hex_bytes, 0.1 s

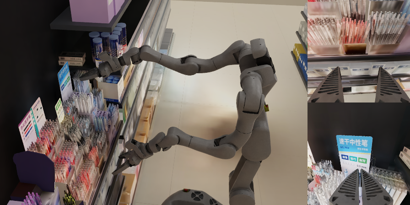R -415 992 1697, -92 34 -20, -21 0 98, 5. L -204 1361 1367, -75 65 14, 19 1 98, 119. Base. Camera 1385, 0 56 83, 100 0 0

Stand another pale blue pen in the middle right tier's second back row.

80A7FB7FA800800800FFF800800800800800800031800800800
